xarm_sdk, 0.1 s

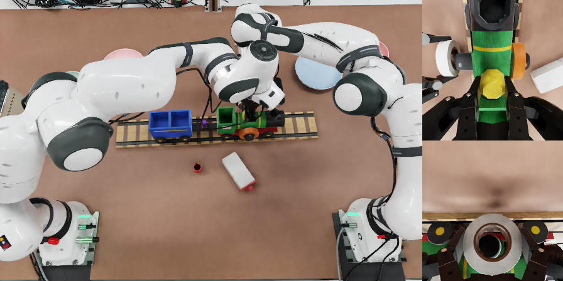R 442 -121 50, -71 -4 -70, 4 -100 1, 73. L 355 -109 130, 0 1 -100, -100 -4 0, 35. Camera -94 16 1035, 36 1 -93, -1 -100 -1
right.set_servo_cartesian([442.1, -120.7, 50.1, 179.0, 45.3, 1.6])
right.set_gripper_position(705)
left.set_servo_cartesian([355.1, -108.7, 130.1, 180.0, 0.3, -87.9])
left.set_gripper_position(342)

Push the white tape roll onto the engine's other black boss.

right.set_servo_cartesian([439.3, -116.5, 52.9, 180.0, 46.2, 1.7])
right.set_gripper_position(316)
left.set_servo_cartesian([355.2, -108.8, 130.1, 180.0, 0.3, -87.8])
left.set_gripper_position(0)
